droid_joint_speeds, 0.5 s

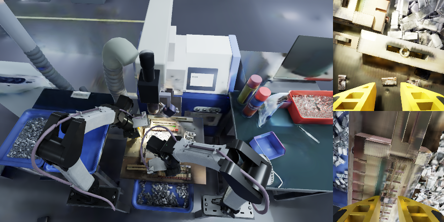R joints 61 97 56 -51 1 -42, 132 -41 74, -1 -2 -100, 97 23 -1, 17. L joints -16 100 54 -31 20 56, 306 137 70, 12 -39 -91, -96 -27 -1, 24. Camera -85 -30 872, 55 3 -84, 7 -100 1

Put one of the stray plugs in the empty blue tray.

[0.00, 0.00, 0.00, 0.00, -0.01, -0.01, 0.88, -0.02, 0.09, 0.01, 0.03, 0.00, -0.01, 0.74]
